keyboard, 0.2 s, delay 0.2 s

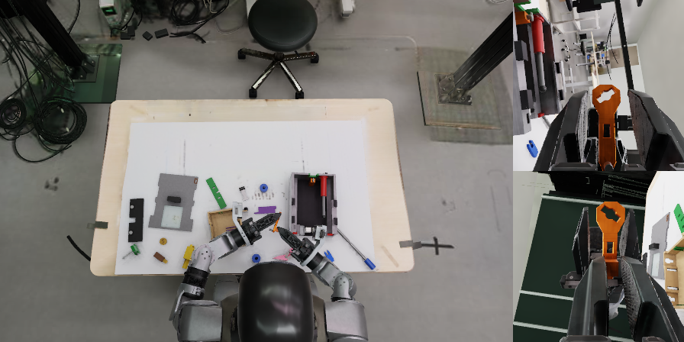R 74 964 145, -74 -10 66, -1 99 13, 10. L 62 955 185, 87 -3 48, 4 -99 -14, 29. Camera 1115, 1 95 31, 100 -1 0

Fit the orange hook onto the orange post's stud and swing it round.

R> x10 L> a4 s2 x1
